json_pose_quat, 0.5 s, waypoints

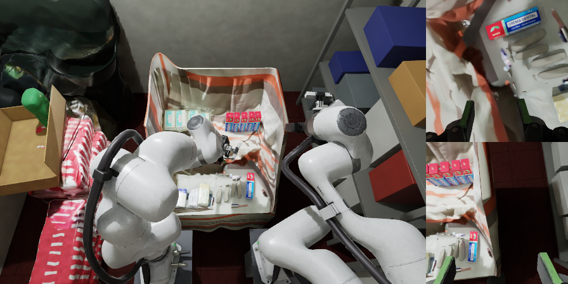R 351 -317 435, 48 -3 -88, -6 -100 0, 90. L 391 -52 134, 4 -38 -92, -89 40 -20, 52. Camera -135 39 1240, 48 -3 -88, -3 -100 1
{"right": {"position": [0.351, -0.317, 0.435], "rotation": [0.010, 0.968, -0.029, 0.248], "gripper": 0.090}, "left": {"position": [0.391, -0.052, 0.134], "rotation": [0.087, 0.517, -0.833, 0.175], "gripper": 0.052}}

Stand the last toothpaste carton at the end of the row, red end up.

{"right": {"position": [0.348, -0.313, 0.407], "rotation": [0.012, 0.968, 0.000, 0.249], "gripper": 0.091}, "left": {"position": [0.366, -0.162, 0.048], "rotation": [0.097, 0.108, -0.987, 0.070]}}
